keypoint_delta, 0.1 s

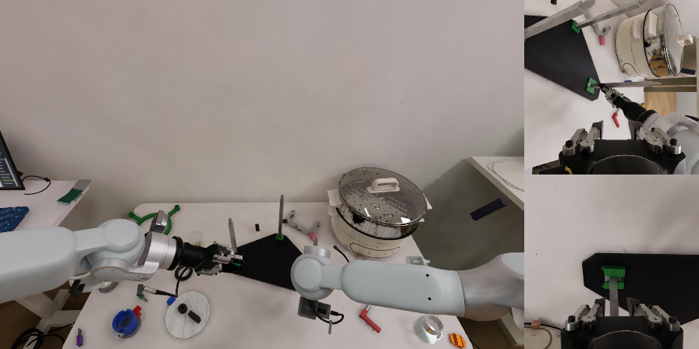R 141 757 403, 13 86 49, -96 -1 27, 31. L -52 572 325, 78 60 18, 60 -80 6, 36. Camera 833, -1 65 76, 100 1 0

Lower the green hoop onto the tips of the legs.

R498489496505500499496500502 L479510519491516504491504507
